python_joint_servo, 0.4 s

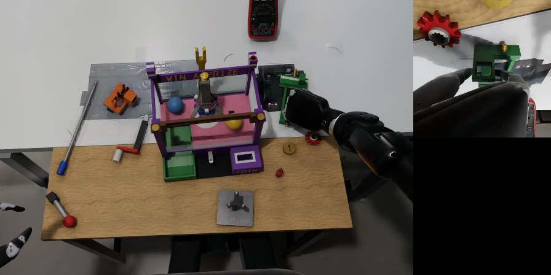R joints -63 -43 75 38 -73 -18 -19, 587 -229 17, 55 -16 -82, 26 97 -2, 29, tips -6 87 169, -6 139 177, -16 97 119, -34 98 119, -51 98 109. L joints 34 105 -15 -41 -20 -4 60, 294 325 209, 49 -65 -58, 87 28 41, 30, tips -14 92 170, -15 147 177, 1 103 122, 22 107 121, 38 110 118. Camera 149 -7 872, 40 1 -92, -3 -100 -3
right.servo_j([-1.101, -0.745, 1.301, 0.664, -1.276, -0.315, -0.334])
right.gripper.move(0.029)
right.move_thumb(-0.006, 0.087, 0.169)
right.move_index(-0.006, 0.139, 0.177)
right.move_middle(-0.016, 0.097, 0.119)
right.move_ring(-0.034, 0.098, 0.119)
right.move_little(-0.051, 0.098, 0.109)
left.servo_j([0.588, 1.834, -0.267, -0.717, -0.349, -0.062, 1.040])
left.gripper.move(0.030)
left.move_thumb(-0.014, 0.092, 0.170)
left.move_index(-0.015, 0.147, 0.177)
left.move_middle(0.001, 0.103, 0.122)
left.move_ring(0.022, 0.107, 0.121)
left.move_little(0.038, 0.110, 0.118)

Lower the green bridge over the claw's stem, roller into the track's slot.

right.servo_j([-1.103, -0.740, 1.300, 0.673, -1.268, -0.310, -0.346])
right.gripper.move(0.027)
right.move_thumb(-0.006, 0.087, 0.168)
left.servo_j([0.585, 1.828, -0.263, -0.715, -0.351, -0.062, 1.035])
left.gripper.move(0.035)
left.move_thumb(-0.014, 0.093, 0.170)
left.move_middle(0.001, 0.103, 0.121)
